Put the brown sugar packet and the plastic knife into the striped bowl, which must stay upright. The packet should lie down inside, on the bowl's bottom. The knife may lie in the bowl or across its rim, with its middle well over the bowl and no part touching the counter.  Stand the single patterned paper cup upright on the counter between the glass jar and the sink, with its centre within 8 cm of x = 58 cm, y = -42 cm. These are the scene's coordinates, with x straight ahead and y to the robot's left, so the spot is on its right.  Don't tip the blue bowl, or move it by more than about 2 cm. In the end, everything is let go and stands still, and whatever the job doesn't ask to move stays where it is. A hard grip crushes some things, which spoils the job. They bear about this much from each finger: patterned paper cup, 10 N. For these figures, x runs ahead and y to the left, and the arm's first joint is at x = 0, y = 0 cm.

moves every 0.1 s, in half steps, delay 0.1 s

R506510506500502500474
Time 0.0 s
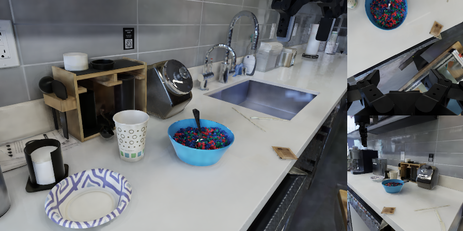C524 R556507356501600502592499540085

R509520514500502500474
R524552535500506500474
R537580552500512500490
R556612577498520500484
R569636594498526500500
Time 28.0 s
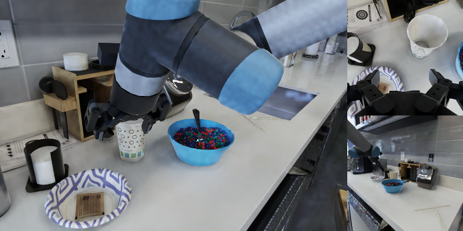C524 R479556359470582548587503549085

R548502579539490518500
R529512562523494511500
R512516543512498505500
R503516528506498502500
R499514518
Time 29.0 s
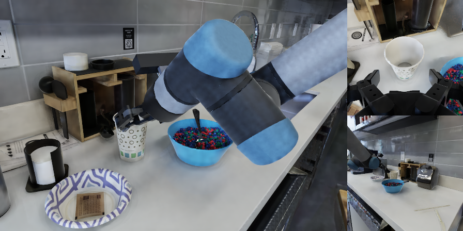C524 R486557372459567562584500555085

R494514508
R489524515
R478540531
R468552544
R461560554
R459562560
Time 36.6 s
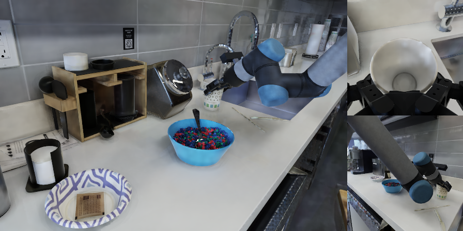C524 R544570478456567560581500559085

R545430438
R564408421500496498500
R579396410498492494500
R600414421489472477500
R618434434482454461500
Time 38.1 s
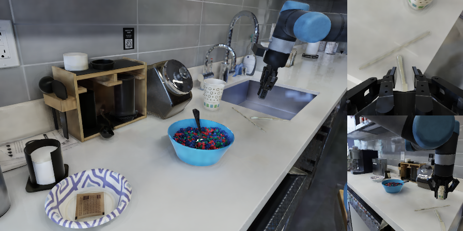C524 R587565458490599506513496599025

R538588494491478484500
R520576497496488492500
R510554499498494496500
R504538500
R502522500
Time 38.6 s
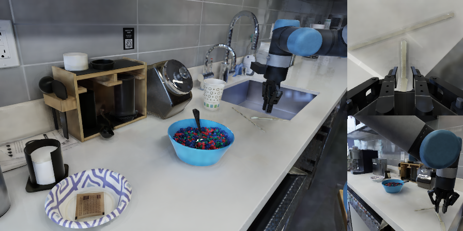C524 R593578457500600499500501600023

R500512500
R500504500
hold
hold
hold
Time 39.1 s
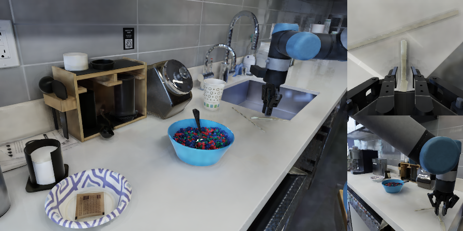C524 R593580457500600499500501600023

hold
R500500500
R500502500
R500504500
R502506498
R502508498
R502508498
R502508498
R504508498
R504508498500502500500
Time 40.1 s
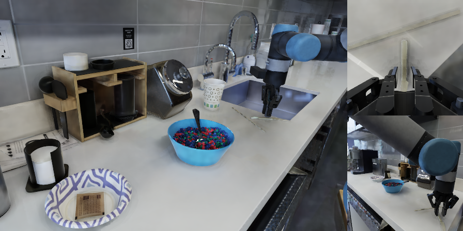C524 R593581457500600499500501600023

R504510498
R504510500
R504510500
R506510500
R506510498
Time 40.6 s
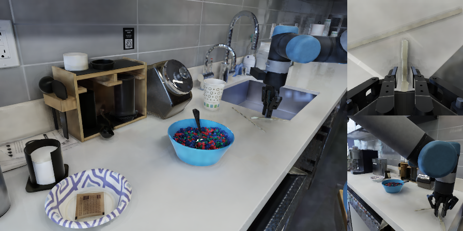C524 R593582457500600500500500600023

R506510498
R506508498
R504508500
R504508500
R502510500
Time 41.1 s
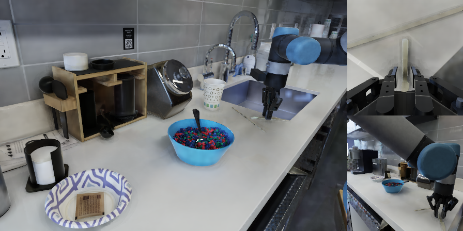C524 R594583457500600500500500600023

R502510500
R502510500
R502510500
R502510500
R502510500
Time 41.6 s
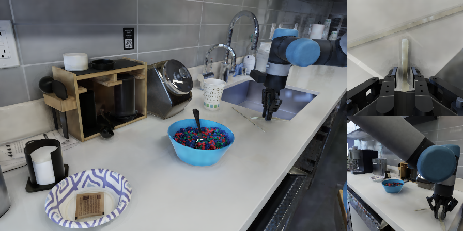C524 R594584457500600500500500600023

R502510500
R500500500
hold
R500498498
R500496498
hold
R500498500500500500477
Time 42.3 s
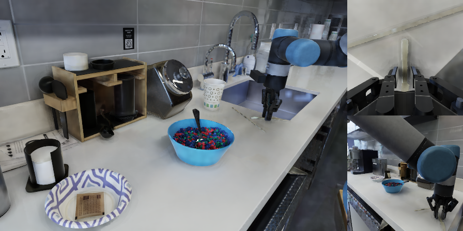C524 R594584457500600500500500600023

R500498500500500500477
R500498500500500500477
hold
R500490500500500500487
R500482500500500500490
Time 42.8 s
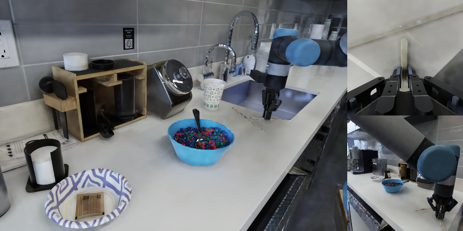C524 R594584457500600499500501600010

R500462500502500500490
R500444502502500500490
R500438502
R500436502
R500446502
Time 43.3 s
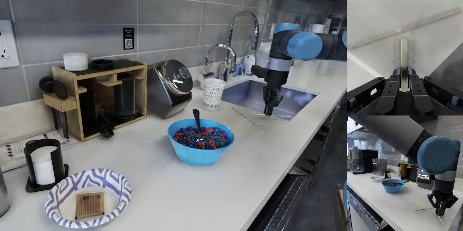C524 R594579456500600499500501600010

R500458502
R500470502
R500482504
R500488504
R500492504
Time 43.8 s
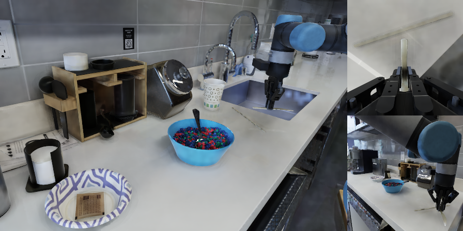C524 R594574456500600500500500600010

R500494504
R500496502
hold
hold
hold
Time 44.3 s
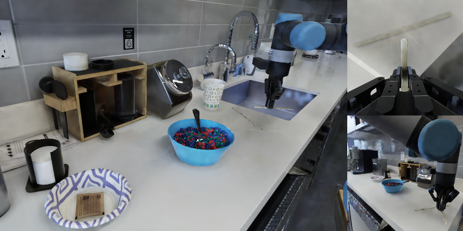C524 R594573457500600500500500600010

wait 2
R498486498
R498472498
R475452479
R454436460
R418424426
R389418400
R364428377
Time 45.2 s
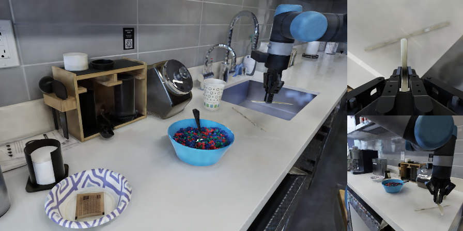C524 R589565453500600500500500600010

R347444360
R338464349
R334480343
R332492341
R330498339
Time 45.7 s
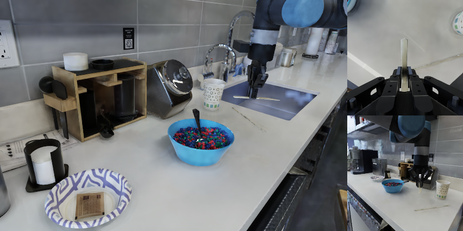C524 R565557433500600501500499600010

R330502339
R330502339
R330504339
R330504339
R330504339
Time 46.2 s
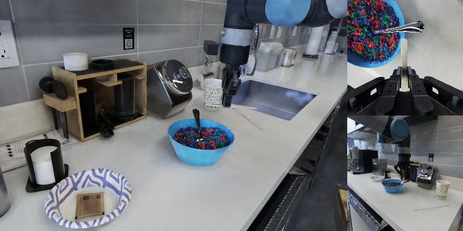C524 R539556409500600501500499600010

R330504341
R330504341
R330504341
R328504341
R328504341
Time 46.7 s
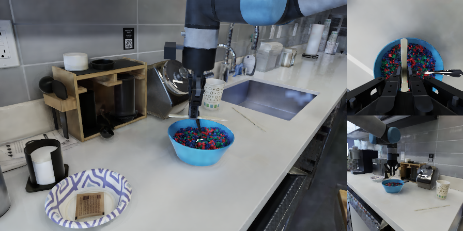C524 R513556386500600501500499600010

R328504341
R328504341
R328510343
R328514343
R336526349
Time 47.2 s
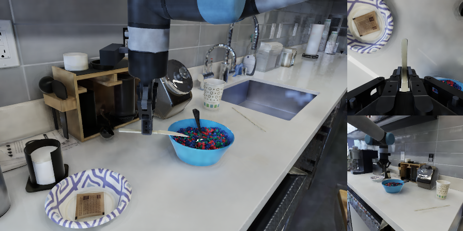C524 R487556362500600500500500600010

R343534356
R372556381
R399574405
R433578436
R460578460
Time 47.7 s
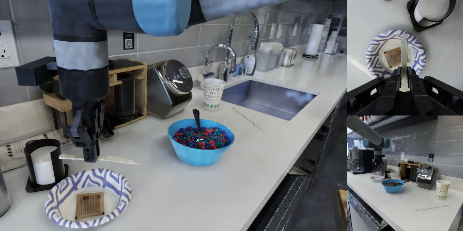C524 R465561343500600500500500600010

R477562479
R489550489
R496536494
R500526498
R502518498
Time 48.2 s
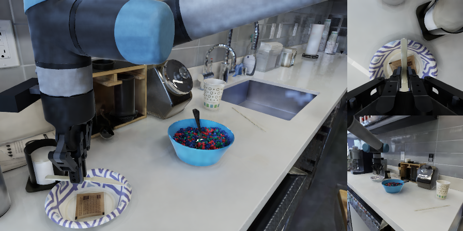C524 R461569339499600500500500600010

R502514498
R502512498
R502510498
R502510500
R502508500
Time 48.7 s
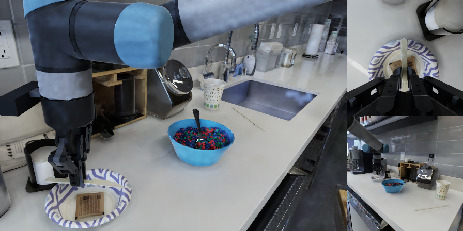C524 R461570339500600500500500600010

R502504500
hold
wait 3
R504504500
R508508498
R510514499
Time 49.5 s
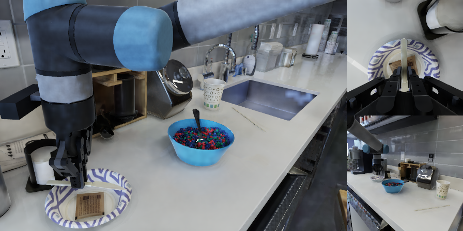C524 R462572339501600500500500600010

R510516499
R506514498
R504510500
R500504500500500502520
R500502502500500502520
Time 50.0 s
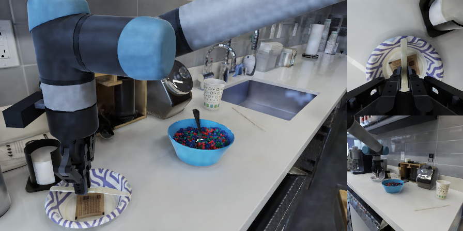C524 R463574338501600500500500600010

R498488502500500502520
R498476502500500502520
R498450502500500502516
R498428502
R510392501500500502540
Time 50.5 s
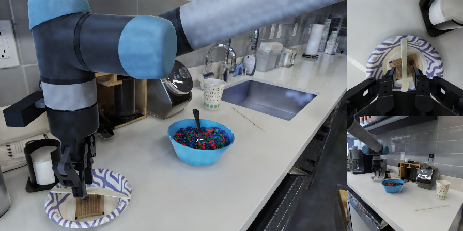C524 R463573338501600500500500600030

R520366497500500502540
R550362493500500502540
R577366488500500502540
R587386486500500502540
R591404487500500502531
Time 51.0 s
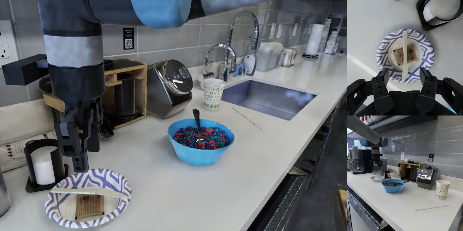C524 R468556337501600500500500600060

R577428488500500502518
R563446491500500502515
R544462494500500502509
R530472496
R518480499
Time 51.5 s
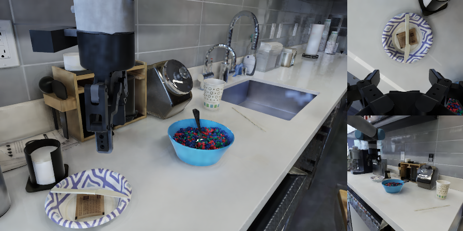C524 R479546336501600500500500600085

R510486499
R504490500
R502492500
R502494500
R500494500
R500494500
R500496500
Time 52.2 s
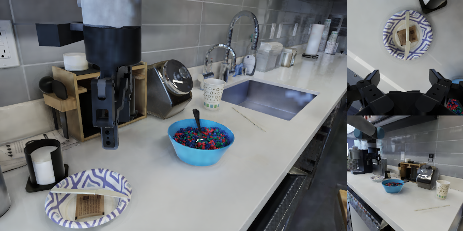C524 R481545335500600500500500600085

hold
hold
hold
hold
hold
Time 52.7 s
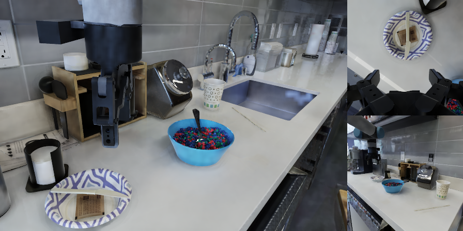C524 R481544335500600500500500600085

hold
hold
hold
hold
hold
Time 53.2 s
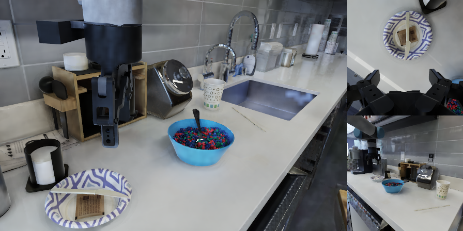C524 R481544335500600500500500600085

hold
hold
hold
hold
hold
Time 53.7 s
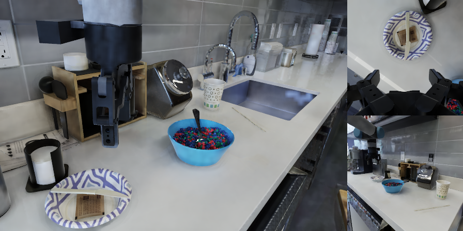C524 R481544335500600500500500600085

done
